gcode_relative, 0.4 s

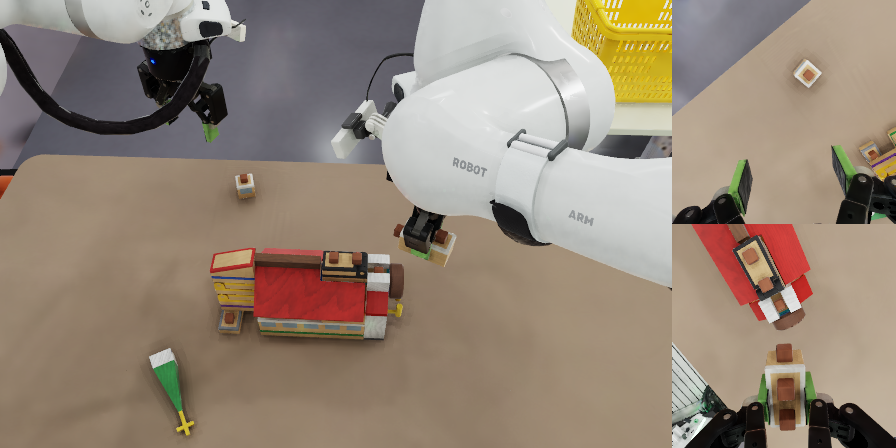R 434 -127 224, -1 1 -100, 91 -42 -1, 32. L 678 231 179, 0 1 -100, -46 -89 0, 76. Camera 12 -32 778, 62 3 -78, 4 -100 0

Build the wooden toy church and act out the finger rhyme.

T1 G91 G1 X8.3 Y47.5 Z-5.7 A0.0 B0.1 C11.3 S0.0
T2 G91 G1 X0.0 Y0.0 Z0.0 A0.0 B0.0 C0.0 S75.3
